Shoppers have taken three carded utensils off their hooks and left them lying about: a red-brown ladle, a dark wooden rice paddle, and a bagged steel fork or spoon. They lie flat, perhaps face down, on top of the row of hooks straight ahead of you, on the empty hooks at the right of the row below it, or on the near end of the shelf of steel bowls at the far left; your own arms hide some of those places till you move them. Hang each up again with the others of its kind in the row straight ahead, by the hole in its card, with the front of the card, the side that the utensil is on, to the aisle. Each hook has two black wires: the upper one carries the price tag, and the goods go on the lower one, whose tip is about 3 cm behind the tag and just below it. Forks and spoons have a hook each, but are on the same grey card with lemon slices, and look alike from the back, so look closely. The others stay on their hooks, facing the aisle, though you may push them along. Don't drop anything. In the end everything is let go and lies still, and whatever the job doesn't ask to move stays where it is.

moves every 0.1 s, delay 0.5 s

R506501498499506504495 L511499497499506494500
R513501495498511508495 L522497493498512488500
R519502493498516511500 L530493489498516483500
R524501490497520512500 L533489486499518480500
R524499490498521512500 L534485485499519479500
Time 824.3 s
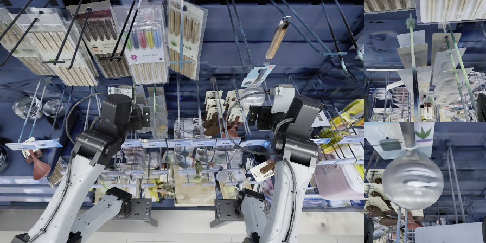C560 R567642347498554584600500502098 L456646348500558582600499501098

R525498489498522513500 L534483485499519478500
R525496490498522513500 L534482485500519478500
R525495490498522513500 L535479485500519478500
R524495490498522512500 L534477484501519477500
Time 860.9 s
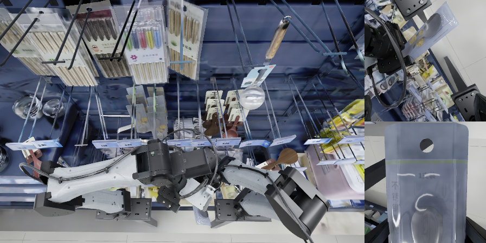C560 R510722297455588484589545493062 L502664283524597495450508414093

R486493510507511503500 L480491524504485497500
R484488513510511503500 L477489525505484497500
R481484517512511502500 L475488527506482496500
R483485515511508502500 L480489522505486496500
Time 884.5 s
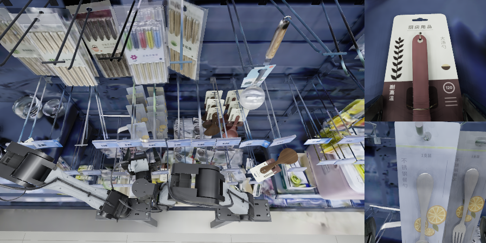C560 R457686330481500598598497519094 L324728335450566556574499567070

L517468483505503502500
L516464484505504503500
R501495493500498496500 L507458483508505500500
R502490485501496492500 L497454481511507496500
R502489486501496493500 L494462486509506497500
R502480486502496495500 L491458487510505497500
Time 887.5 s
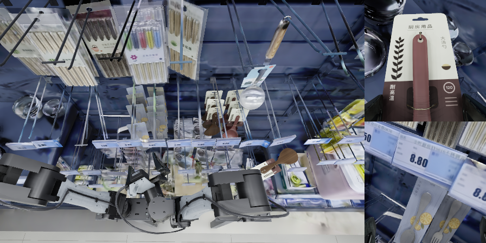C560 R463668310459499591586466538094 L324667321466558574567460563070

R504482502504496497500 L538460508502501499500
R506480503504495497500 L545461509502502497500
R505482504503496499500 L537465507
R505482505503496499500 L538468505502501498500
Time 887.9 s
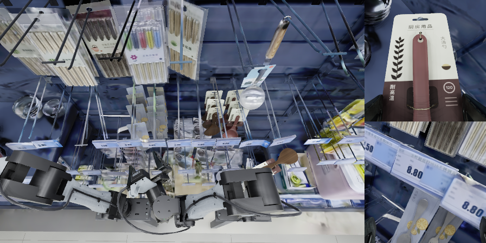C560 R464664309455498589583462541094 L331658325469559575566456561070

R506483507504497498500 L540471505501501498500
R508482508505497497500 L548471507501502497500
R507483507504497498500 L541474505
R506483507504497499500 L542478503500501497500
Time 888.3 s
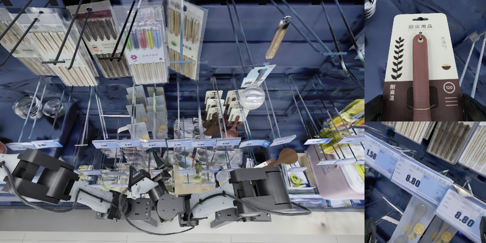C560 R465661308450496587579457544094 L340649329473559576566453559070

R507484508504497498500 L543483502500501496500
R508483509505496498500 L550485503499502494500
R507485507504497499500 L541487501500502496500
R507485507504497499500 L543488499500501496500
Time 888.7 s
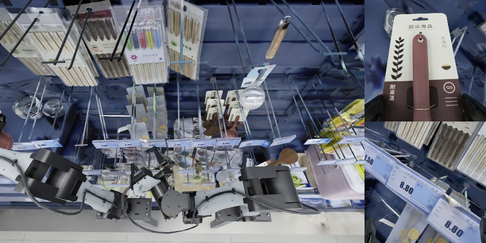C560 R466658309448495585577454545094 L348644332476559577565451558070

R506485507504496498500 L545491499500501495500
R509484510505496498500 L551492501499502494500
R508484508504497499500 L541490500500502496500
R507486507504497499500 L541491498500502496500
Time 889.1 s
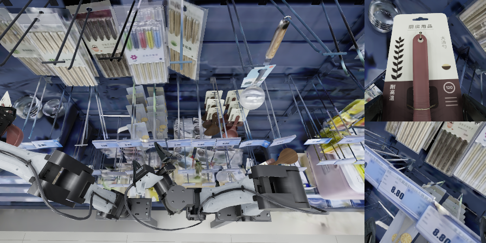C560 R468655312445493583574450545094 L361639335481561577565449557070

R506487507504497498500 L543494496500502495500
R509486509505497498500 L550495497499502493500
R508486507504497499500 L541493496500502495500
R508486506504497499500 L541493495500501495500
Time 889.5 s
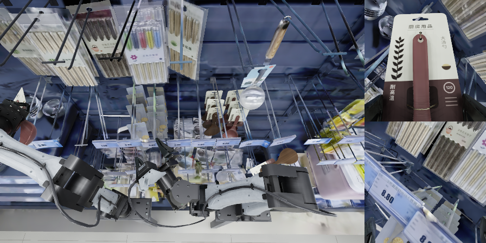C560 R469652313442492581571446545094 L371637337485562577563446556070

R508486506505496498500 L542495494500501495500
R510485508506496498500 L549496494499503494500
R509487506505497499500 L539495494500502495500
R508486505505497499500 L539495492500502495500
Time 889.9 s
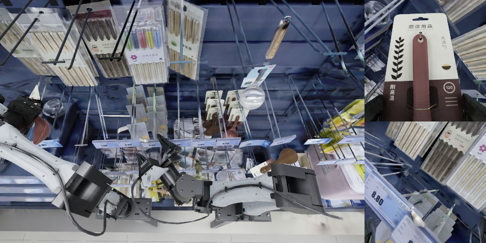C560 R471650316440491580568443545094 L383635339491563577562443554070

R508487505505496498500 L541498491500501494500
R511485507506497498500 L548498491499503493500
R509486505505497499500 L538497491500501495500
R508487504505497499500 L536496490500501495500
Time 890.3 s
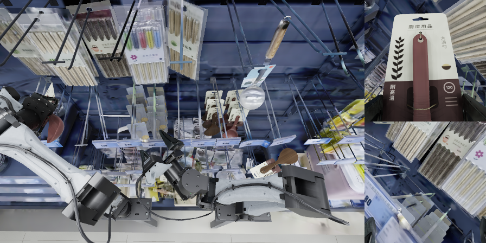C560 R473648318438490577566439545094 L395633340497564577561441552070

R509488504505496498500 L538498489500502494500
R512486506506496497500 L545498488500503492500
R510486504505497499500 L535498489500502494500
R509487503505496498500 L534497487500502494500
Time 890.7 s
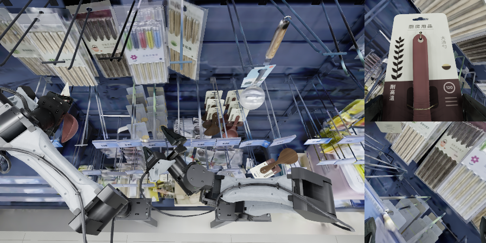C560 R475645320435487575563435543094 L410632340504564577560437549070

R509488503506496497500 L536498487499502493500
R512486505507496497500 L543499485499504492500
R510486502506496499500 L532499486500502494500
R509487501506496498500 L530497485500501493500
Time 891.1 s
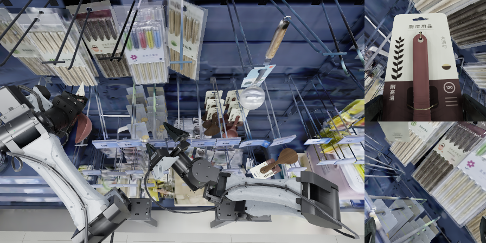C560 R478643322433486573559432542094 L422631339511564576559434547070

R510487501506495497500 L532496485500502492500
R514485503507495497500 L540496483499505491500
R511486501506496499500 L528497486500502493500
R510485499507496499500 L526494486500502493500
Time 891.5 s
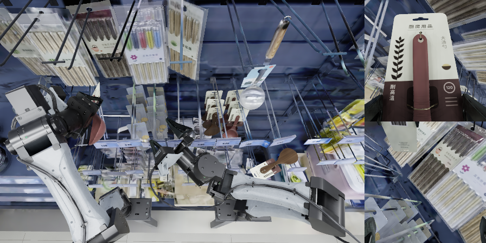C560 R480640324430485570556428540094 L434629337520563575557430543070

R511486499507495498500 L528493486501504492500
R515483501508496497500 L537489484501507491500
R514483500507497499500 L527489488502505493500
R512482498507496498500 L524487488503504492500
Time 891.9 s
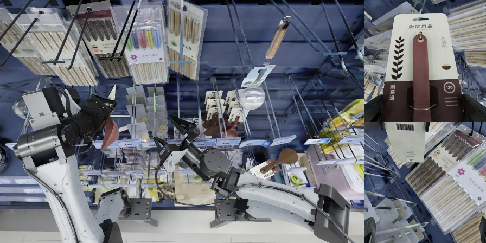C560 R483638325427484567552424538094 L447628333530562573555427540070

R514480500508497498500 L525484488504505491500
R519476501509498499500 L534480483505509490500
R515475499508498500500 L525482487505506492500
R515473497509497500500 L523480488504504491500
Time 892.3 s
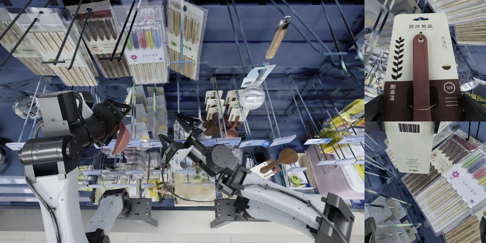C560 R487637327425483564549420536094 L458627328542561568553423536070

R515472497509498500500 L523478489504504490500
R518471498509498500500 L526476486504506489500
R515471496509498501500 L521476489504504489500
R513473496508498501500 L516478492505502490500
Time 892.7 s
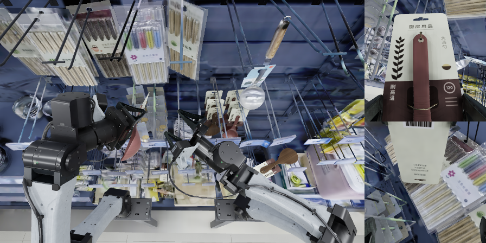C560 R491636328423484562545417533094 L469625323554558561551420531070

R511475495507498501500 L513480494505502492500
R511476495507499501500 L510481495505502493500
R510476495507500501500 L508483496505501493500
R509477495506500502500 L507484497505501494500
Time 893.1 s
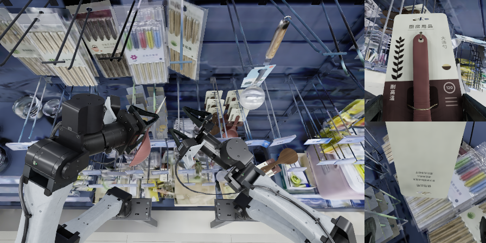C560 R495633329422482560542414529094 L479622319564555554548417527070

R509477496506500502500 L506485497505501494500
R510477496506501502500 L505486498505501494500
R510477496506501502500 L505486498505501495500
R509478496506501502500 L506486498505501495500
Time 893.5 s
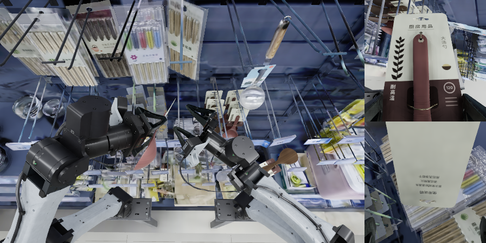C560 R497631329421482558540412527094 L484619316569552550546415525070

R509479497505501502500 L504487499504501495500
R508479496505501503500 L501488502504499495500
R507479496505501503500 L499488502505499496500
R507479496505501503500 L499488501505499496500
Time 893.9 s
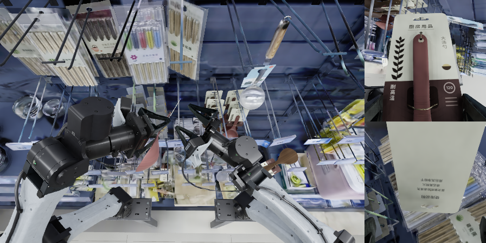C560 R498630329421481558540412525094 L486618314572550548544413523070

R507479496505501503500 L499488501505499496500
R507479496505501503500 L499488502505499496500
R505482497504501503500 L498489501505499496500
R503490498503500502500 L498491500504500497500
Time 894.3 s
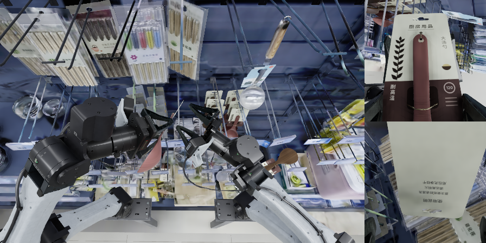C560 R499629329420481557539411524095 L488618313573549546544413523070

R501497500 L498495499
hold
hold
hold
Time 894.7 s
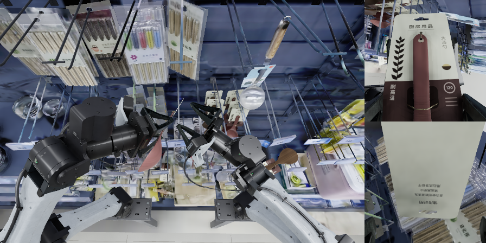C560 R500626328421478557540411522095 L488616314574547548542412522070

hold
L500502500
R500502501
R500503501
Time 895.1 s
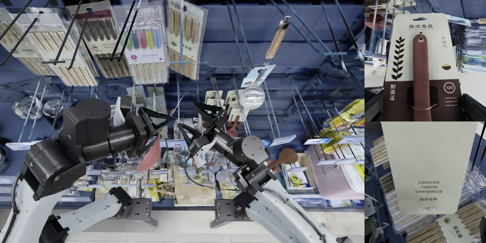C560 R501624328421476557541411521095 L488614313575544549540410519070

R499503501
R499503501
R499503501
R500503501
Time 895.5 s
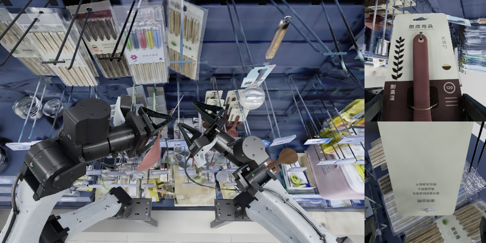C560 R501623327421475556542411519095 L488614314575544549540410518070

R500502500
R500502500
hold
R500502500
R500502500
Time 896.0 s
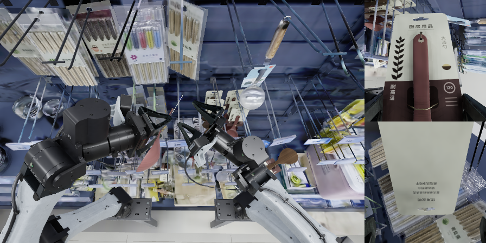C560 R501623328421475556542411520095 L488614314575544550541410518070

R494498506
R490495510
R488491513501500501500
R491484510503500502500
R493476504505500504500
R495473501506500504500
R494475501505501504500
R494478502505501503500
R494481504504501503500
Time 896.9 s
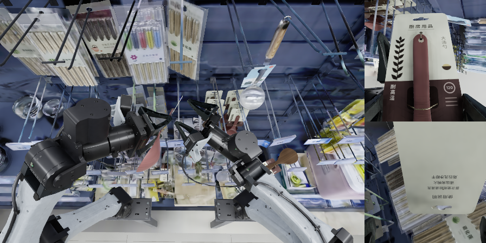C560 R497628332420481557539411524095 L488614314575544549541410518070

R494482504504501503500
R496480502504501503500
R498480499505501503500
R500482499504501502500
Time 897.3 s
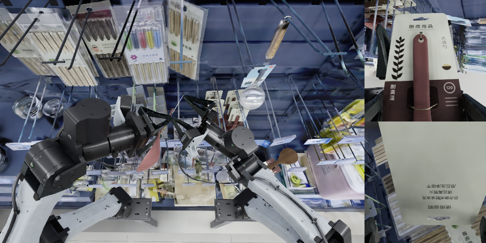C560 R495625333420479556540411523095 L488614314575544549541410518070

R501483498504501502500
R501482498504501502500
R500483498504501502500
R500486498504501502500
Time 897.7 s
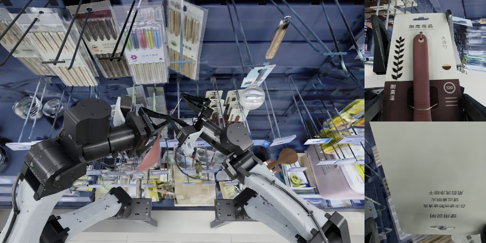C560 R493626336420480557539411524095 L488615314575545549541411519070

R500493499
R501498500
hold
hold
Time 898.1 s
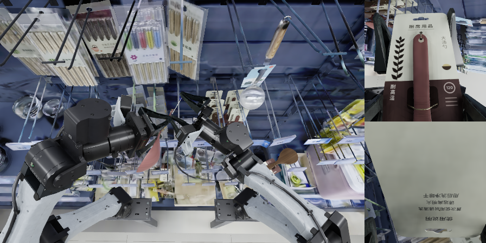C560 R492625336420479557540411524095 L488615314575545549541411519070

hold
R500500500500500500495
R500500500499500500495
R500501500499500500491
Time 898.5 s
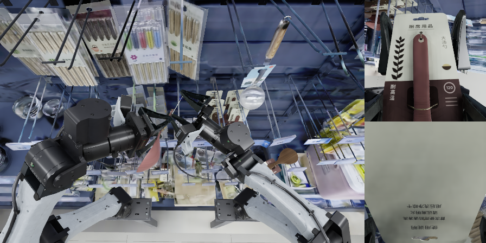C560 R492622335421476557541411521095 L488615314575545549541411519070

R500501500499500500491
R500501499499500500491
R499501499499499500491
R499501500499499500491
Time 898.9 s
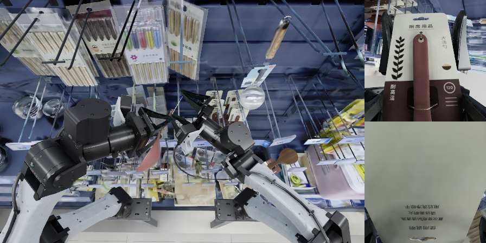C560 R493621335421476557542411520092 L488615314575545549541411519070

R500501500500500500491
R500501500500500500491
R500500500500500500491
R500500500500500500491
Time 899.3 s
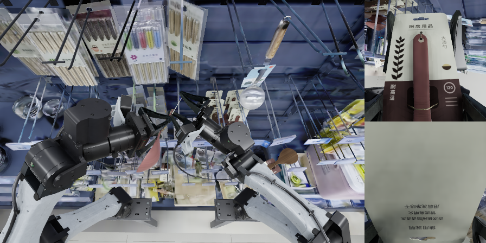C560 R493621335421476557542411520081 L488615314575545549541411519070

R500500500500499500495
R500500500500500500495
R500500500500500500495
R500500500500500500506
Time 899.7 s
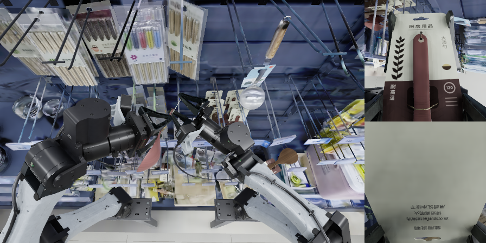C560 R493621335421476557542411520070 L488614314575544549540410518070

hold
hold
L500501500499499501525
L500501500499499501525
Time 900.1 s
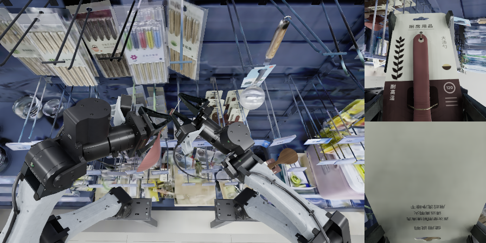C560 R493621335421476557542411520070 L488614314575544549540410518070

L499501500499499500515
hold
L498499499
L499499499
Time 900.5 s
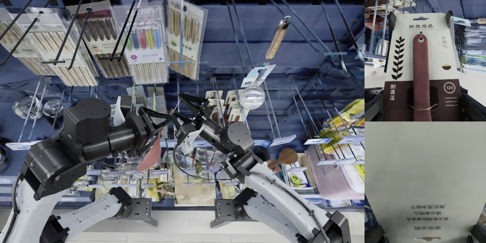C560 R493621335421476557542411520070 L488614314575544549540410518075

L494498493500502501500
L489496486499504501500
L483490482500504500500
L480486481500504499500
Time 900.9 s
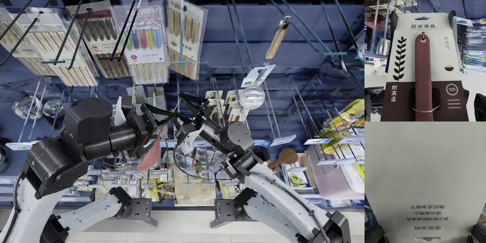C560 R493621335421476557542411520070 L488615314575545549541411519094

R509507493501497499500 L492494484499506498500
R517514487502494499500 L506502487497509498500
R522517476503491501500 L521515487493514499500
R518517470503488502500 L524519489492515499500
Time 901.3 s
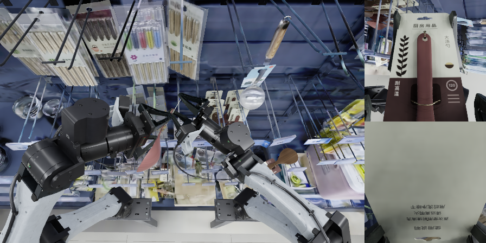C560 R493621335421476557542411520070 L486614313574545549541411520094

R510511471503488503500 L522515492493513498500
R504507473503487503500 L521511494494511497500
R500506476503488503500 L521508494496510496500
R498509481501489502500 L520508494496510497500
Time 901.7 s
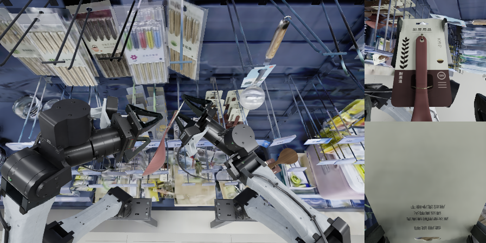C560 R496622333421475555541411519070 L483611310576544548539410520094

R498509484501491502500 L517507495496508497500
R499507490500494501500 L512502497498506497500
R499506492500495501500 L511503497498506497500
R499507493500495501500 L511504497498506498500
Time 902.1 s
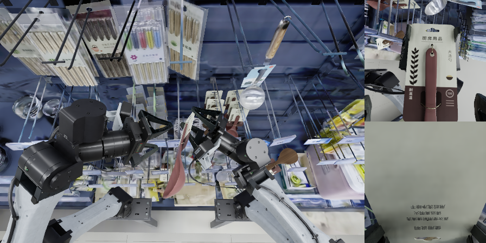C560 R501624324416469546543411518070 L488617307580547536542412523094

R499508493500495501500 L512506497498506498500
R498509492500495500500 L512506496497506498500
R498508493500495500500 L512505496497506498500
R499508495499497500500 L510503497498505498500
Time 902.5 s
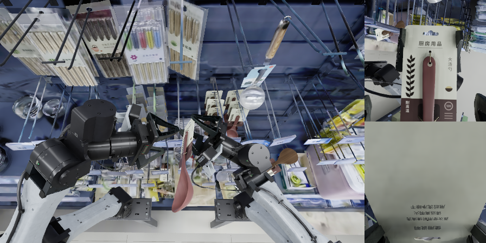C560 R501624320413467537542411519070 L491619306583547530542412523094

R500508498 L508501498499504498500
R500509500 L507501499499504498500
R500509501 L506501499499503498500
R500509501 L506502499499503499500
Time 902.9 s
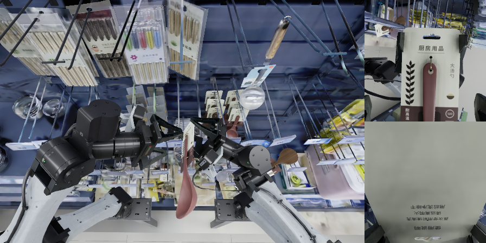C560 R500625317412465533542411520070 L493621305584548527542413524094

R500509502 L506502500
R500507502 L505501500
R500504501 L503500499
R500502500
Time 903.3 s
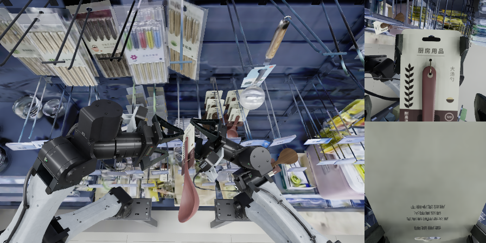C560 R500624316412465530542411519070 L494621305585547525542412524094

hold
hold
hold
hold
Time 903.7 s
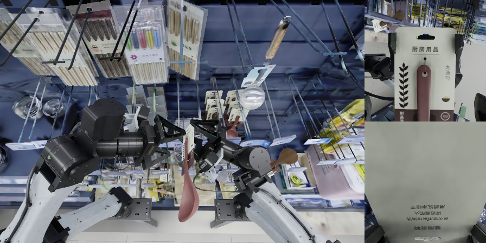C560 R500626316411465531542412521070 L495621305585547523542412524094

L507504502501500499500
L513507504502499499500
L515508506503498499500
L510503509504496498500
L508499510504495498500
L506499509503495498500
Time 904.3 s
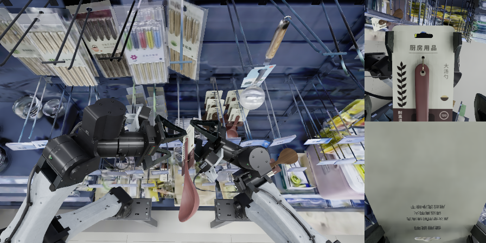C560 R500626316411466531542412521070 L496621305586547522542412523094

L507500507502496499500
L506502507501497499500
L506502507501497500500
L506503507501497500500
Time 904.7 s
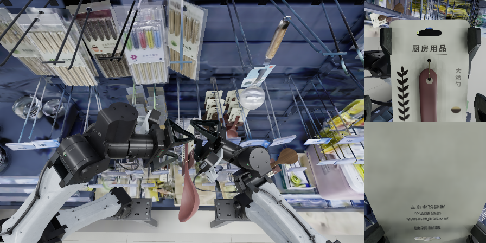C560 R500626316411466531542412521070 L501625304586547519543412522094

L506503506501497500500
L503502506501497500500
L501500506501497500500
L500499506501497500500
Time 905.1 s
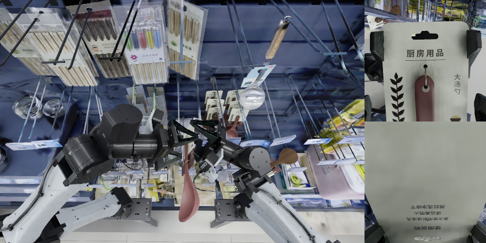C560 R500626316411466531542412521070 L503626305587545519542411521094

L499500506500497500500
L499500506500497501500
L499500505500497501500
L499500503
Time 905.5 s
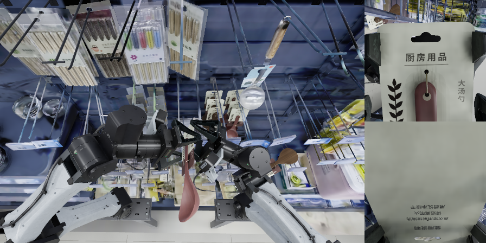C560 R500626316411466531542412521070 L505627305587545519542411520094

L499499502
L498498500
L499498499
L499498499
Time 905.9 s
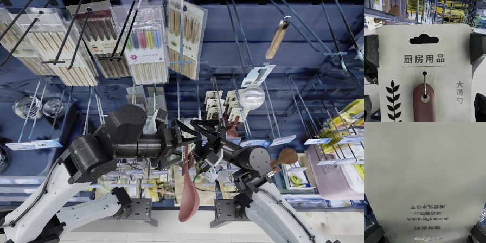C560 R500626316411466531542412521070 L505627306587545520542411521094

L499498499
L499498499
L499498499
hold
